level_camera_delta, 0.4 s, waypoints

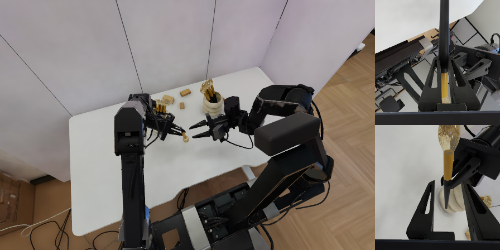R 27 637 390, -95 23 -20, -31 -73 61, 36. L -23 660 402, 85 53 -5, 43 -63 64, 12. Camera 802, 0 83 55, 100 0 0

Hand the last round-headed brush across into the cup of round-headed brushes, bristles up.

R497496497501499501501 L502502499499500499488
